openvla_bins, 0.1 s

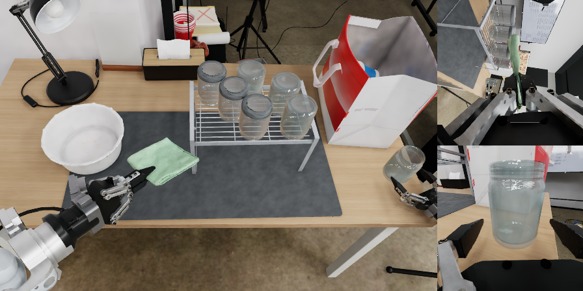R 553 79 982, -38 -72 58, 92 -29 25, 100. L -126 47 613, 65 -49 58, 1 -76 -65, 6. Camera 857, 4 -58 -81

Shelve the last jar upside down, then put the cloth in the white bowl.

127 126 130 128 128 128 255 128 128 128 128 128 128 0
